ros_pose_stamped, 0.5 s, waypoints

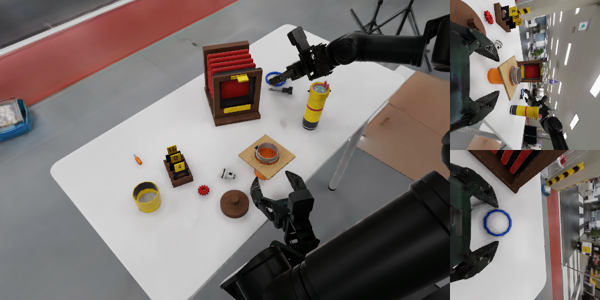R 648 -309 8, 70 -7 -71, -10 -100 1, 92. L 357 79 50, 84 -52 -13, -53 -85 0, 83. Camera 73 535 789, 45 -44 -77, -70 -71 0
right_pose: {position: {x: 0.6478, y: -0.3086, z: 0.0078}, orientation: {x: 0.924, y: -0.044, z: 0.378, w: 0.021}}
right_gripper: {position: 0.0920}
left_pose: {position: {x: 0.3566, y: 0.0793, z: 0.0503}, orientation: {x: 0.723, y: -0.208, z: 0.633, w: 0.180}}
left_gripper: {position: 0.0825}

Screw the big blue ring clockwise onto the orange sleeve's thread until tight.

right_pose: {position: {x: 0.6526, y: -0.3074, z: 0.0028}, orientation: {x: 0.924, y: -0.043, z: 0.380, w: 0.021}}
right_gripper: {position: 0.0885}
left_pose: {position: {x: 0.3566, y: 0.0793, z: 0.0503}, orientation: {x: 0.723, y: -0.208, z: 0.634, w: 0.180}}
left_gripper: {position: 0.0813}
